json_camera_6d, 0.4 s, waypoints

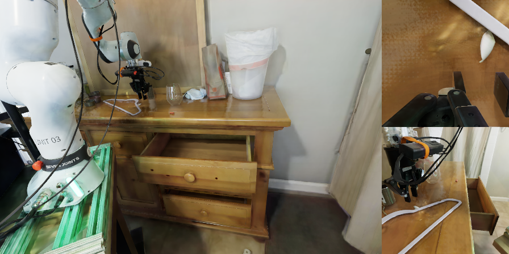R -287 -177 1105, 10 88 46, -86 -15 48, 32. Camera 348, -11 -89 -45
{"arm": {"position": [-0.287, -0.177, 1.105], "rotation": [-0.499, 0.441, -0.746, -0.861, -0.154, 0.485], "gripper": 0.032}}

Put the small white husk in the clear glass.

{"arm": {"position": [-0.297, -0.166, 1.103], "rotation": [-0.458, 0.445, -0.769, -0.884, -0.136, 0.448], "gripper": 0.032}}
